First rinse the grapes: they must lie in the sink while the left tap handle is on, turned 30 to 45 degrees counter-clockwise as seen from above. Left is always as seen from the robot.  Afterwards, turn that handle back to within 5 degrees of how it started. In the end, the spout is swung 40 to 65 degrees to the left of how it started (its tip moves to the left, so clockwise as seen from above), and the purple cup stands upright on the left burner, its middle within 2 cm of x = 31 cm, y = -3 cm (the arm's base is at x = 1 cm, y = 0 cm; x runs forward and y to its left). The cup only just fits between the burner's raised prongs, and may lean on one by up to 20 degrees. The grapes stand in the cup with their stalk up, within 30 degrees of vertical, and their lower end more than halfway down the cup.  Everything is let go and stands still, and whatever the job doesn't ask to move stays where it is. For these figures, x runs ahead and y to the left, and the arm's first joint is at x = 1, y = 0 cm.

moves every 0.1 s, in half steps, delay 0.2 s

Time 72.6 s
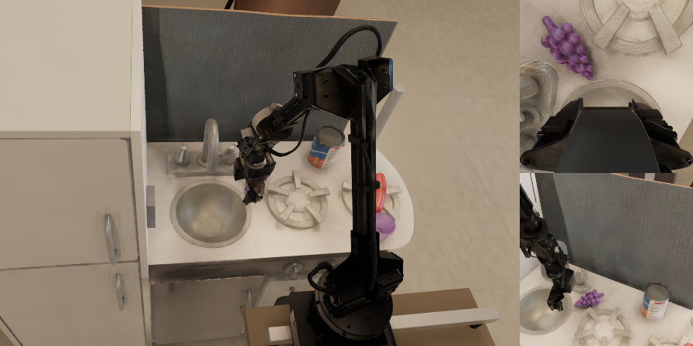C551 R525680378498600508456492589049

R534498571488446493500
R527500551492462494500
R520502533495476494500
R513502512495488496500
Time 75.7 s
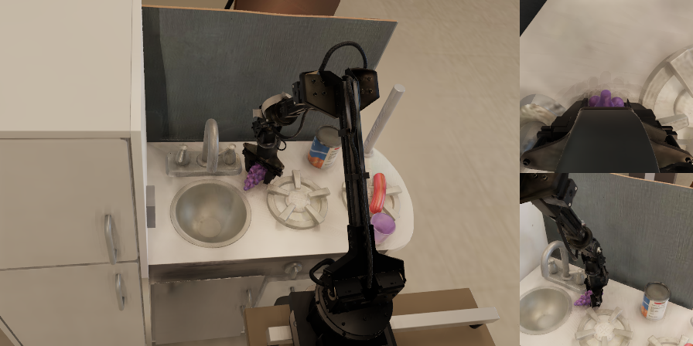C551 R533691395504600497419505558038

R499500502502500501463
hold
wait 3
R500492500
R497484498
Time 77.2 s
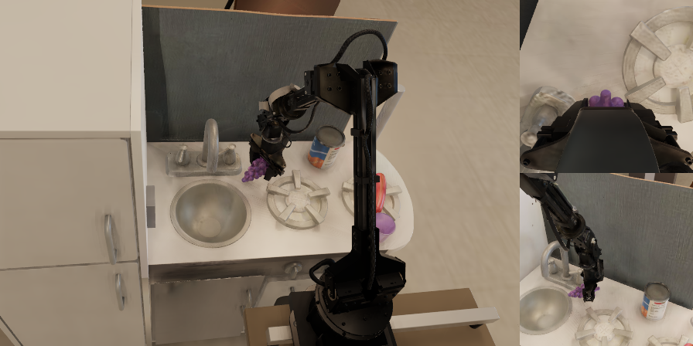C551 R532681389501600501441500580038

R451502428510562503490
R447510435509550502490
R437528447504534501490
R433542457500520500490
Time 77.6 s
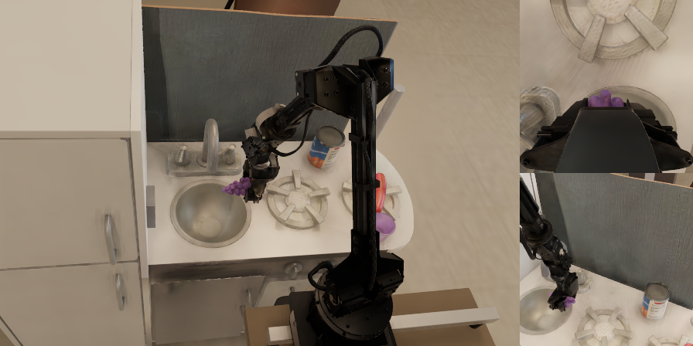C551 R525681376499600509492491599038

R441558473498510499490
R450568483500504497490
R468568496
R482566501
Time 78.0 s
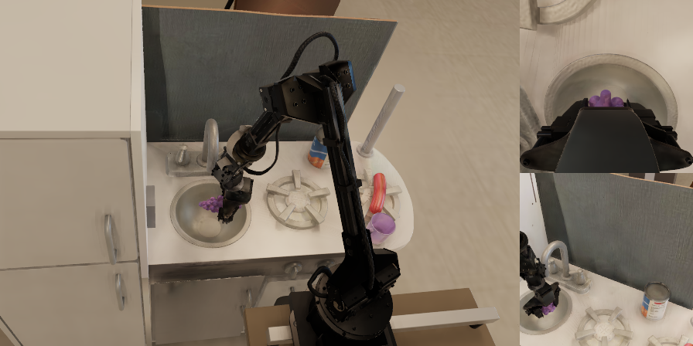C551 R515690369500599510510490599038

R492552504
R499542502
R499526502
R498516499
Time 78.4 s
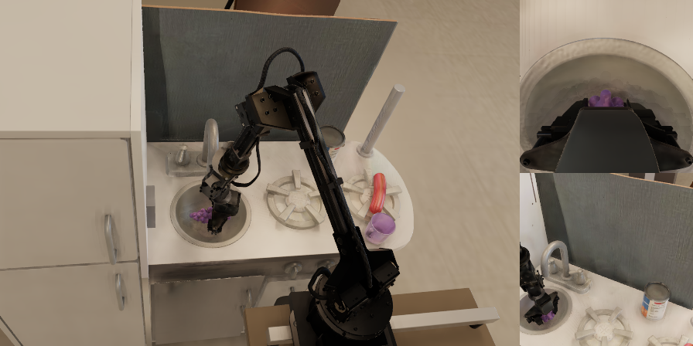C551 R512701370501599510510490599038

R498506499
R496502499
R496500499500500500514
R496500499500500500513
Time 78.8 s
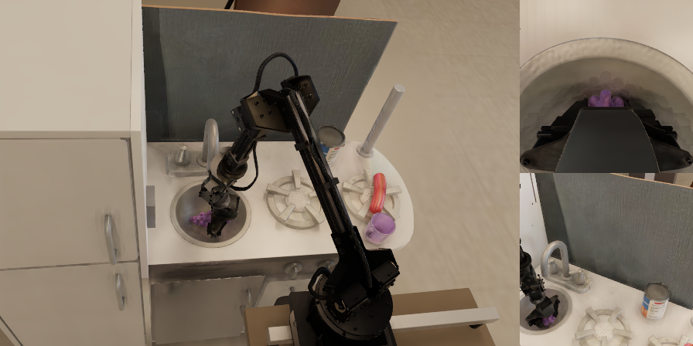C551 R512704370501600510509490599038

R496500499500498500511
hold
hold
hold
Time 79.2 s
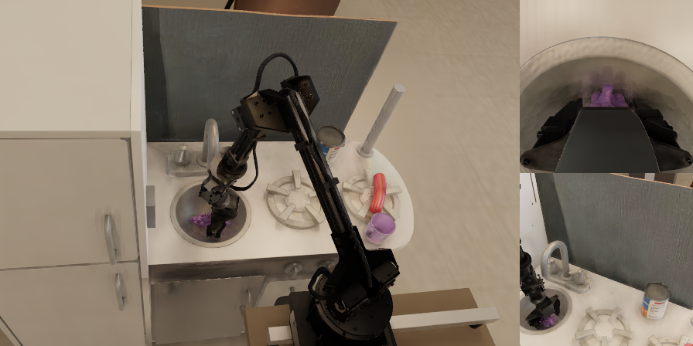C551 R512704370501600510509490599049

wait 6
R500492497
R501484496
R500460490
R498438483
R496416475499486502483
R496406469497472500483
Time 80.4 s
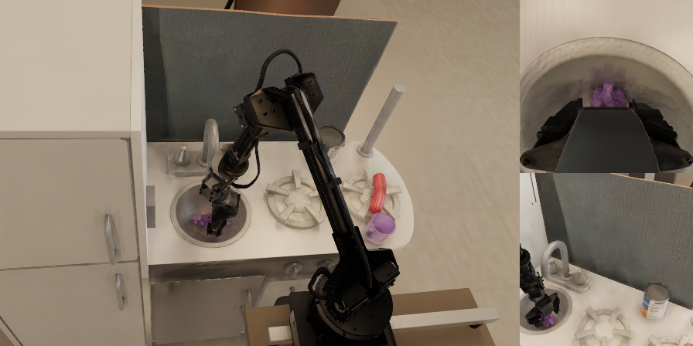C551 R512700370501599510509490599049

R492398471494448501490
R488398473492426501500
R482402481492414501500
R477408488493408500500
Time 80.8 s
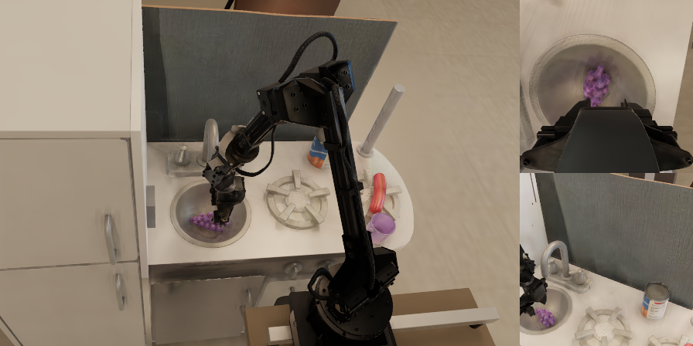C551 R512682364499600506479494597033

R467420500497406500500
R462430511499406502500
R456436522500406503500
R452438527500406503500
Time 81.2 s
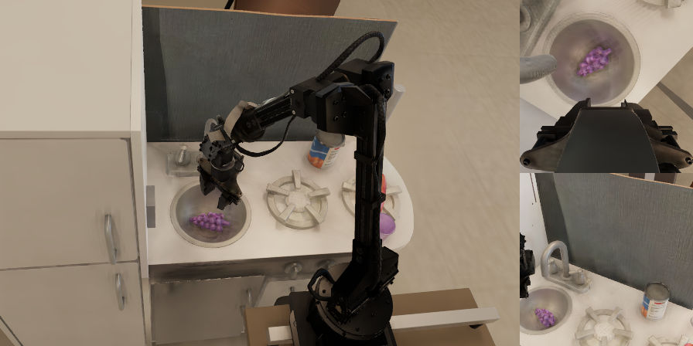C551 R509666362501600500421501561033

R454450541499412502500
R456460555498418503500
R461478581496426502500
R469494597491436498500
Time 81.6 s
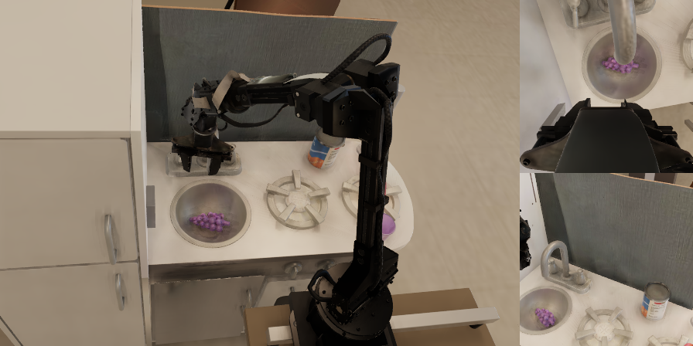C551 R500655369500600501400500497033

R475514606488452496500
R482530607488464493500
R490558586488482493500
R499580564488500493500
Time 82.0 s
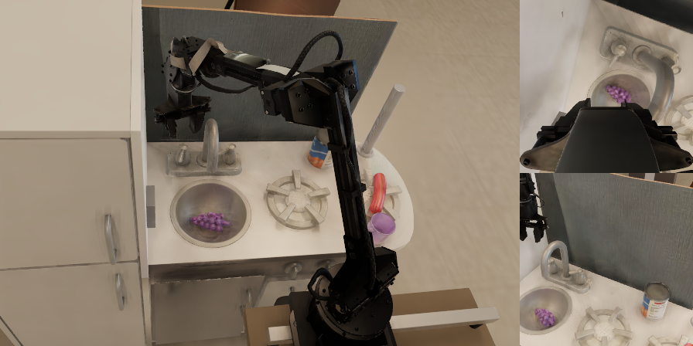C551 R491652387502600497413500451033

R503586535489508494500
R507586518494514495500
R508562506497512498500
R505540504498508499500
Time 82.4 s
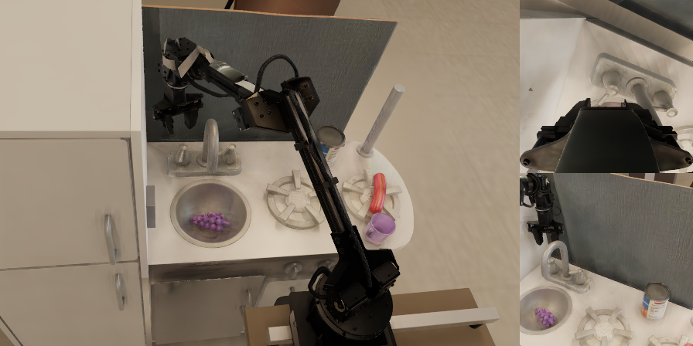C551 R489666398506599490414500449033

R505516506
R504506505
R504500505
R504500505
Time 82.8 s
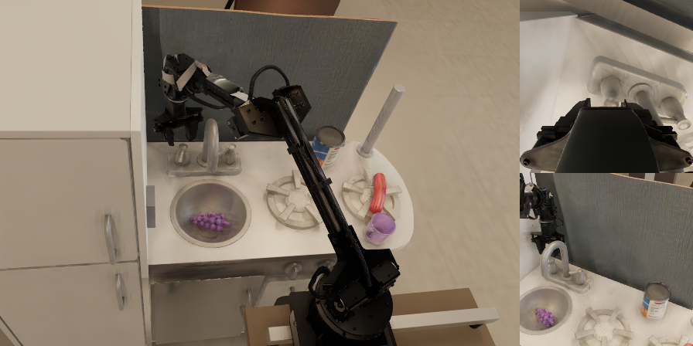C551 R490673398507599488412500452033

R504500505
R504500505
R502500504
hold
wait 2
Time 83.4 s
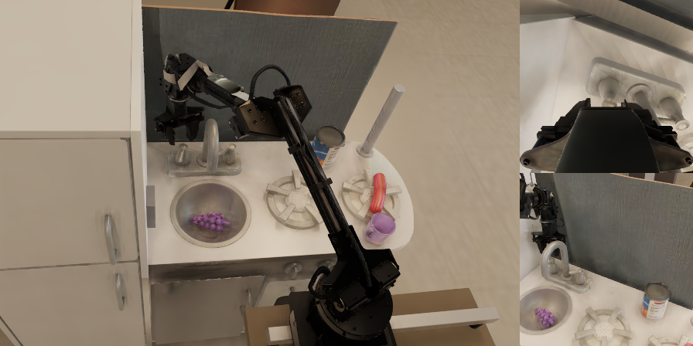C551 R490673399507599488412501453033

R502508501
R502518501
R504530501
R503534502
R502526501
R503518500
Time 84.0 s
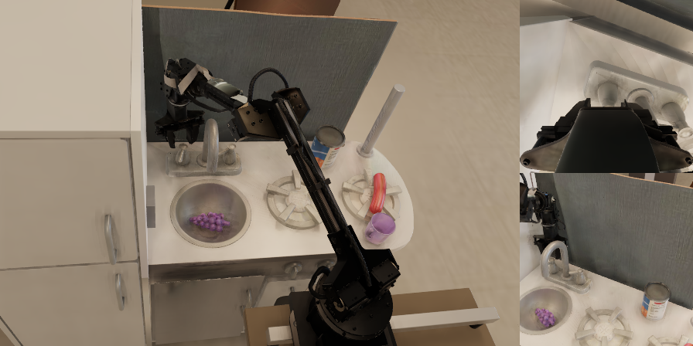C551 R490677399507599489412500453033

R500508500502500501467
R500502500500500500467
R501500498500500500481
R500500497499498502483
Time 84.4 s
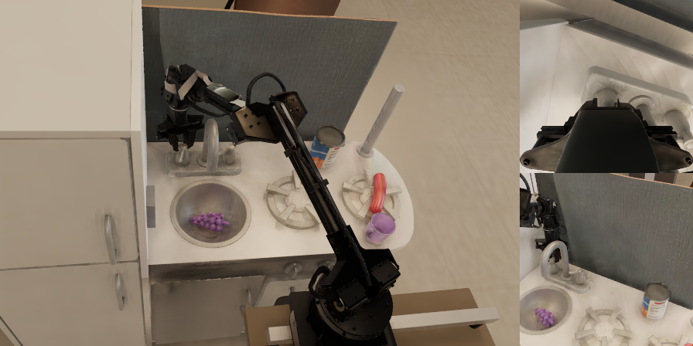C551 R490680400506599490411501454019

R500500497500498500483
R498500499500500500483
R498500499500494500490
R497500498500488500490
R494498495500478500490
R490498493500468500490
R490498493500460500490
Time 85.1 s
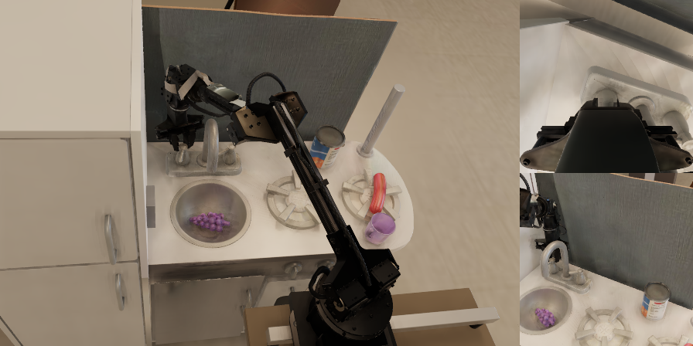C551 R490680400506599490413500450018

R492496494500456500490
R493496492500456497490
R496496492500458497490
R496496492500460500490
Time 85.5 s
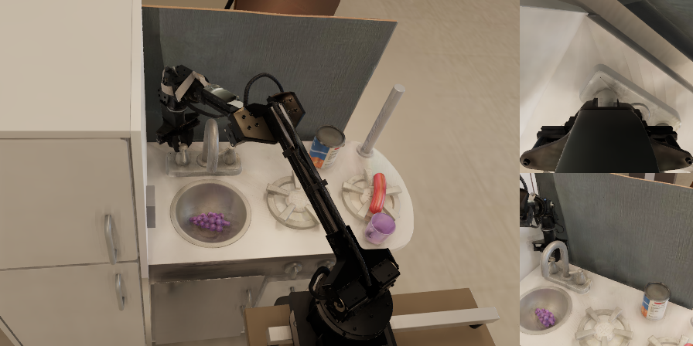C551 R490680399509599492429500429018

R496496495500462500490
R498496496500474497490
R500496497500484497490
R501498496500488497490
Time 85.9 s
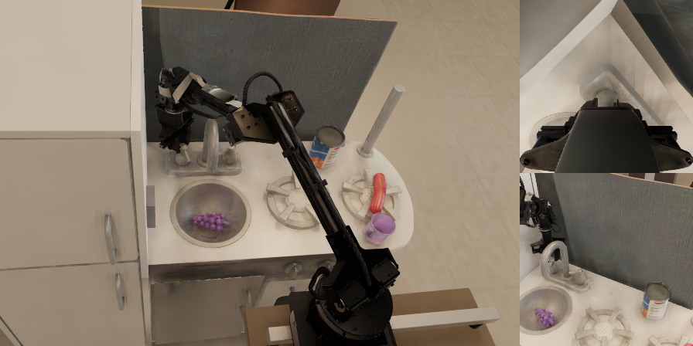C551 R489680399509599494449500414018

R501496498500494497490
hold
hold
hold
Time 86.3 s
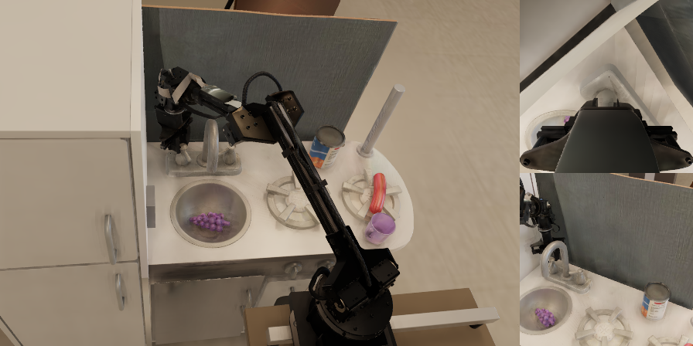C551 R489680399510599494453500412018

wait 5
R503500500501504498490
R503500500501510498490
R506500502501522498490
R509502502500534500490
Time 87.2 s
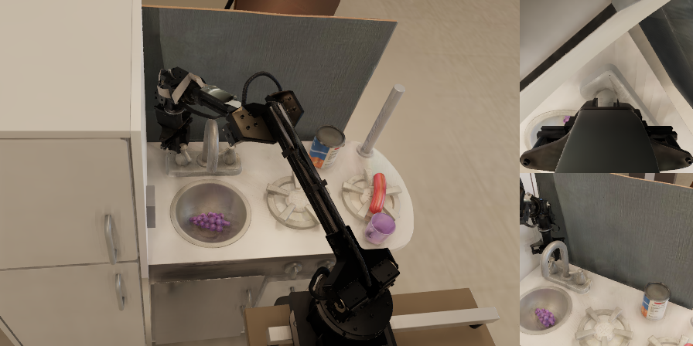C551 R489680399510599494453500412018

R509504504499542502490
R509504504499546502490
R506504502497546500490
R504506498496546502490
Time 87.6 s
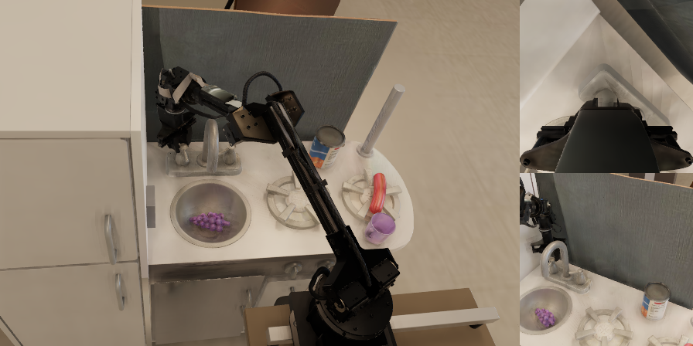C551 R489680399510599495436502423018

R505506496495544504490
R505504496495542504490
R502506497495530504490
R502504497495522504490
